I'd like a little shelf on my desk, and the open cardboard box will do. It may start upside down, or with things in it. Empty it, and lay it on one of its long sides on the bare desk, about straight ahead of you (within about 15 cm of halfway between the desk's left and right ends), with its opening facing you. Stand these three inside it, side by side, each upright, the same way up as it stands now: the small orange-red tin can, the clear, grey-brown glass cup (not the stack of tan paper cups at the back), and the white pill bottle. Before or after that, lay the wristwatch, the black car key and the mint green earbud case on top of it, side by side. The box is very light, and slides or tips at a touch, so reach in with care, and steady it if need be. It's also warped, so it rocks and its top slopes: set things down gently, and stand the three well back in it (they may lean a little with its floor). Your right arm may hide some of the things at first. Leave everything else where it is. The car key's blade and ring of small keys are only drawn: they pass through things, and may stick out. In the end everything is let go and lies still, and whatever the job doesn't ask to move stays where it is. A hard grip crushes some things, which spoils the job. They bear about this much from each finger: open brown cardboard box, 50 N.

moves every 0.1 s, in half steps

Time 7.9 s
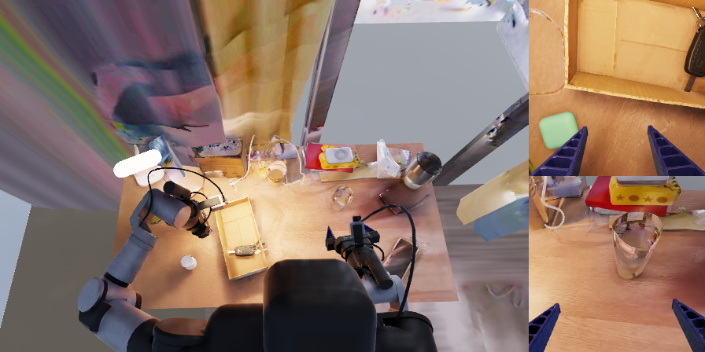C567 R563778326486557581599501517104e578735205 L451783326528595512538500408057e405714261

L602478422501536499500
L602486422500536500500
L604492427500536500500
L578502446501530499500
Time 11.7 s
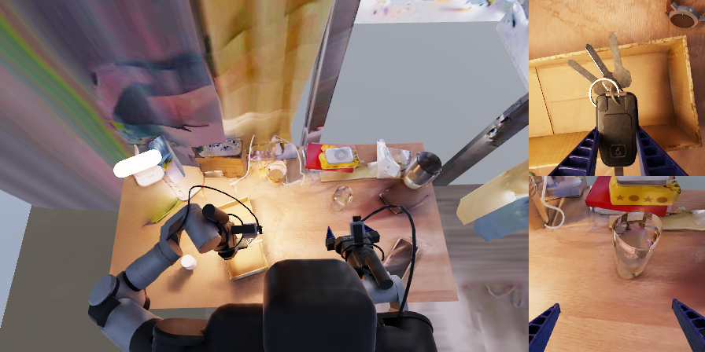C567 R563778326486557581599501517104e578735205 L472778309531595505518500402034e407717261

L400466528500454500490
L380486535500448500490
L380504535500448500490
L380536532499448501490
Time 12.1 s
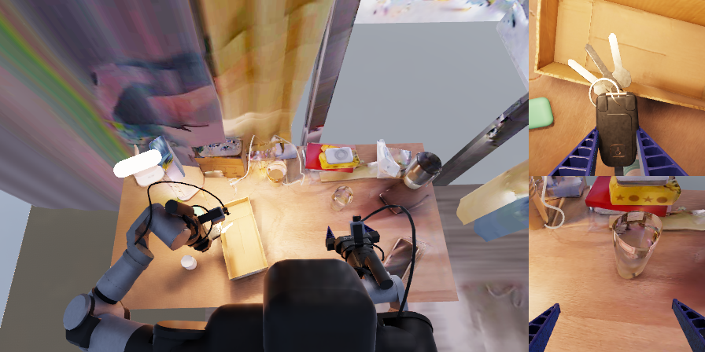C567 R563778326486557581599501517104e578735205 L449777316527595516551500414034e400712251

L387556530500452500490
L409584520499460499490
L431600516500468500490
L465588503497480500490
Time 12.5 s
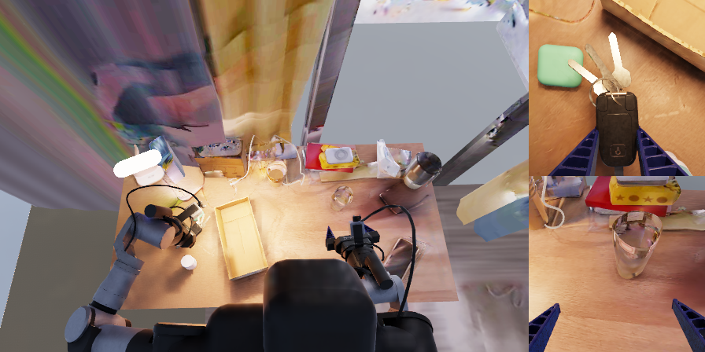C567 R563778326486557581599501517104e578735205 L432793321522595523572500431034e401716245

L483568498497490500490
L496552502
L497544500
L499530501
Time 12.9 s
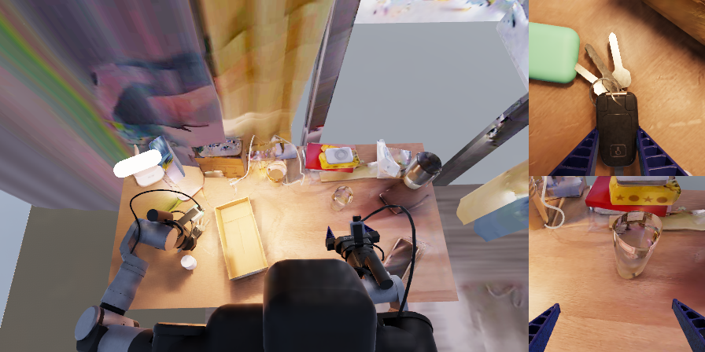C567 R563778326486557581599501517104e578735205 L431804321521595523574500433034e404720245

L499522501
L501510501500500500518
L501504501500500500518
L500500503500500500515
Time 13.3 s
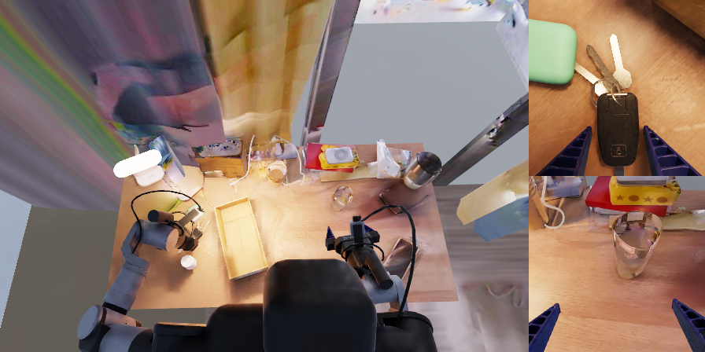C567 R563778326486557581599501517104e578735205 L431805321521595523574500433050e404721245

hold
hold
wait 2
L498480496
L497458495
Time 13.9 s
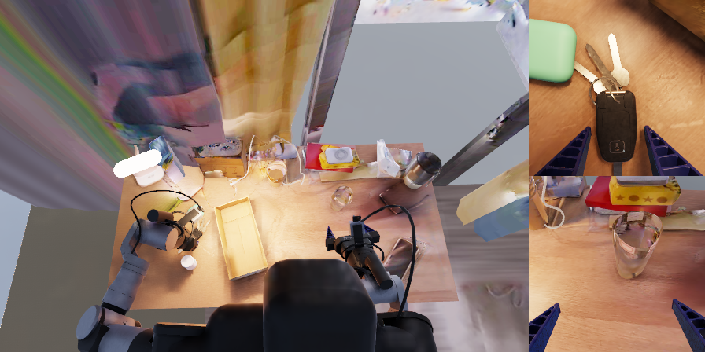C567 R563778326486557581599501517104e578735205 L431803320521595522574499433051e403720245

L493438496
L493430493
L504440493506486500495
L518456492508474497495
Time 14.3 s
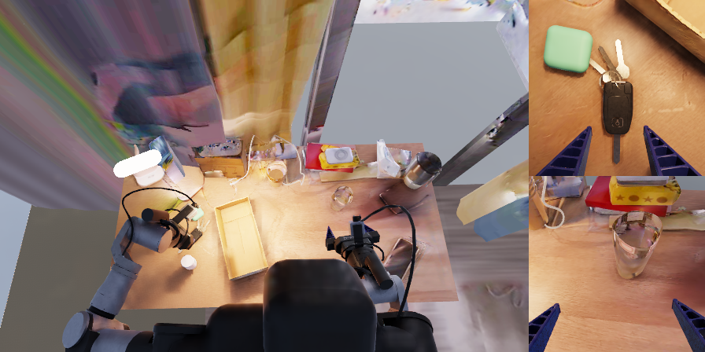C567 R563778326486557581599501517104e578735205 L430791319520595526579500439048e400716241

L542464484510462492500
L556466483511450491500
L568468478509450490500
L568466478511450491500
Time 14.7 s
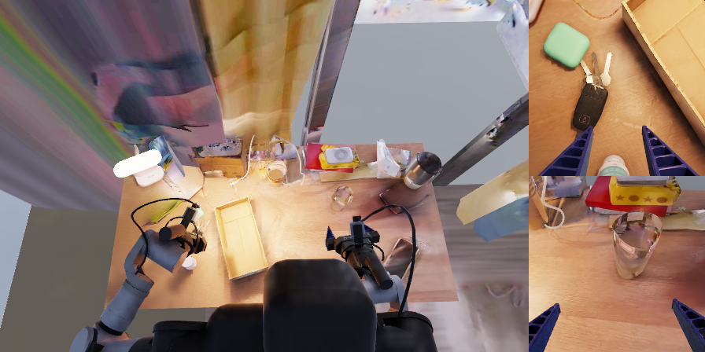C567 R563778326486557581599501517104e578735205 L441784316513592538596498472046e404721234

L568468481512448489500
L573472479512450489500
L567478482511452491500
L566484484509454490500
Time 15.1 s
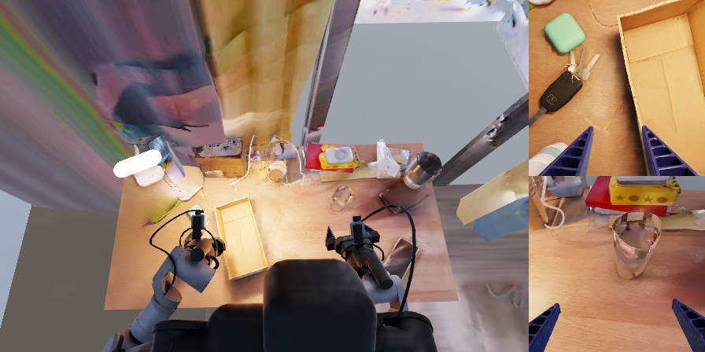C567 R563778326486557581599501517104e578735205 L453780312501587548599493510046e416732229

L548496492508464491500
L532506497505476494500
L514506496501488499500
L505504497
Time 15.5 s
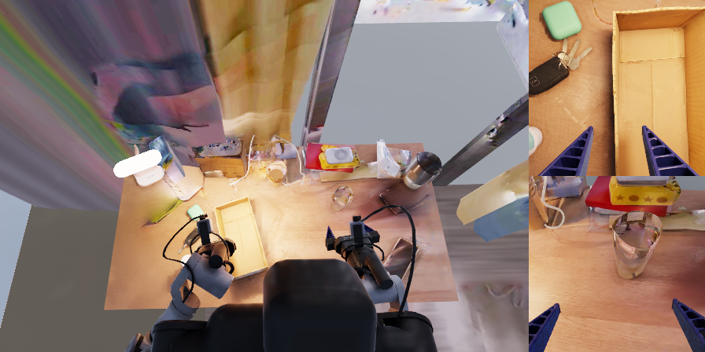C567 R563778326486557581599501517104e578735205 L459780311496586551596490524046e425738228

hold
hold
hold
L499518510500500497500
L499538516
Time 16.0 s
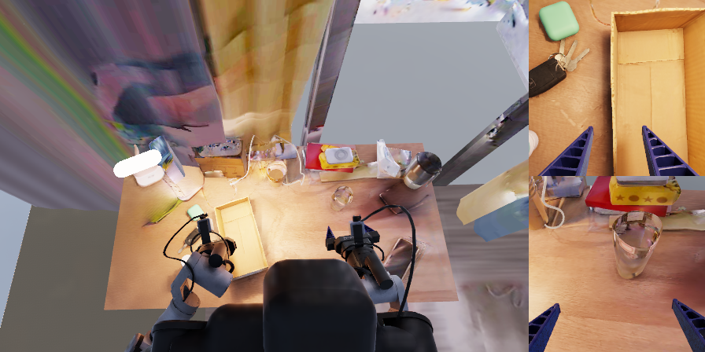C567 R563778326486557581599501517104e578735205 L459782313497586551596488524046e425738228

L496548513
L501548511
L502546510
L502546510
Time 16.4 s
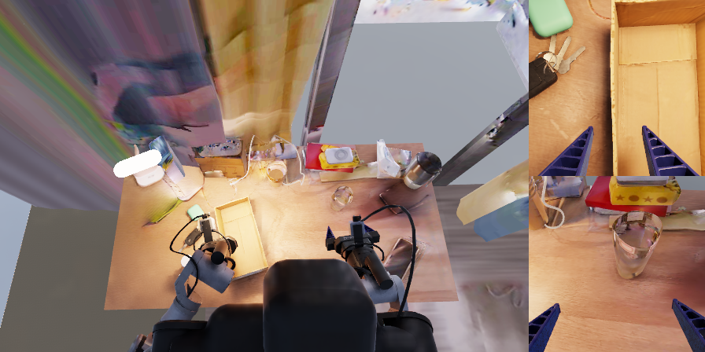C567 R563778326486557581599501517104e578735205 L459792316497586551596488525046e427738227

L502542510500502500478
L500538508500502500478
L499522504500500500464
L499508501500500500474
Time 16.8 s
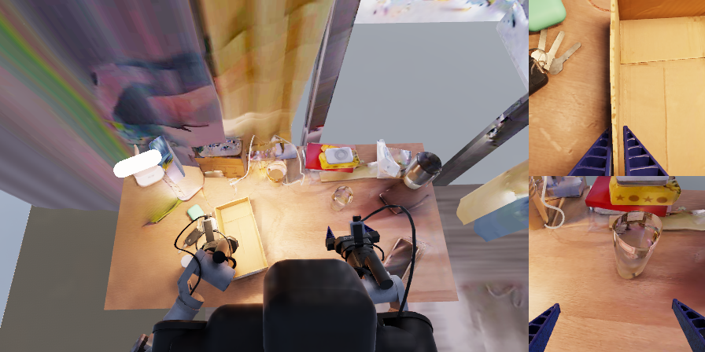C567 R563778326486557581599501517104e578735205 L459798317498586551596488524009e428739227

L500502503500500500489
L501500501500500500495
L505482507503506505495
L508464512508510510495
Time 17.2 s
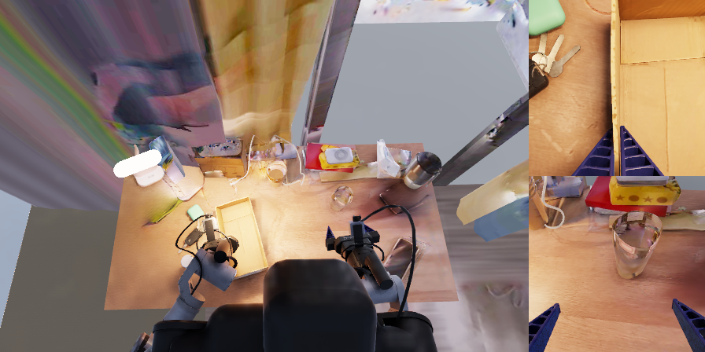C567 R563778326486557581599501517104e578735205 L460796318497585552597490522007e428739228

L519442530518522519495
L526432540523532526495
L535430542524536530495
L536430543526536531495
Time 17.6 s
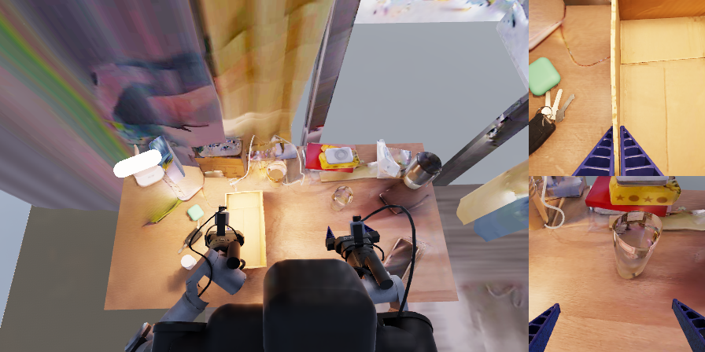C567 R563778326486557581599501517104e578735205 L464783326494575566600508500007e426739234

L542438540526536531495
L539442540526536531495
L543448539526536531495
L544450537526536531495
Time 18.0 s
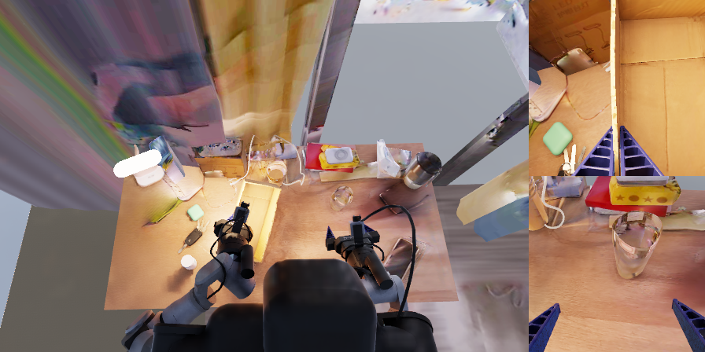C567 R563778326486557581599501517104e578735205 L473771334497560580592533479007e425738240

L547462534524536533495
L544466534526536531495
L547472532526536531495
L545476530524534533495
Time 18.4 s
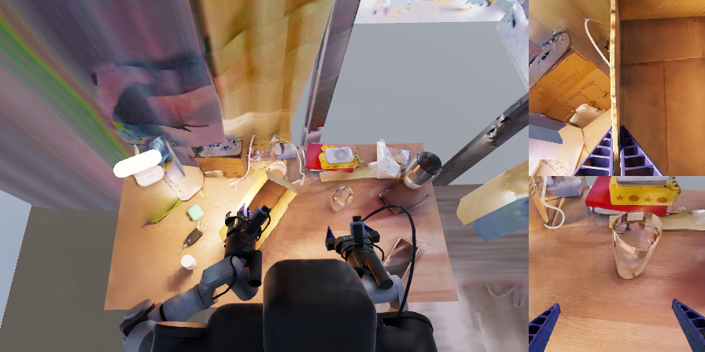C567 R563778326486557581599501517104e578735205 L482764341506544589574558466007e423736246

L548484527524534533495
L548490527524536533495
L549500523524536533495
L548502524526536534495
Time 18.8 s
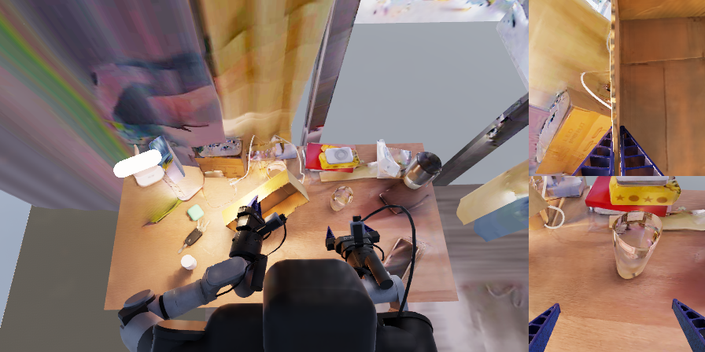C567 R563778326486557581599501517104e578735205 L493762346522530593548579463007e422733252

L549512520523534534495
L548518522524534533495
L549528517524534533495
L545536516524534533495
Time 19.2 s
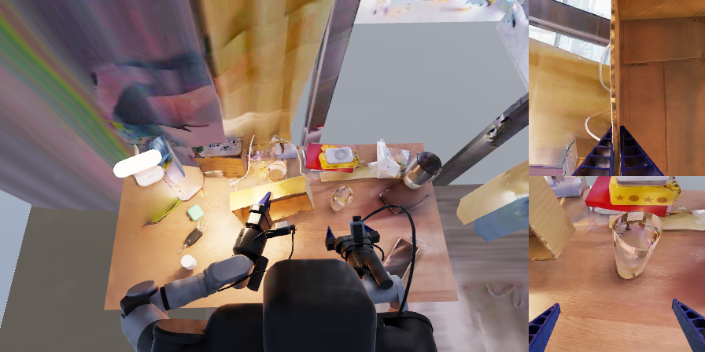C567 R563778326486557581599501517104e578735205 L503766350539520590519594471007e422732257

L537534512518528525495
L526532510514520521495
L517528508509512514495
L510530504505506507495
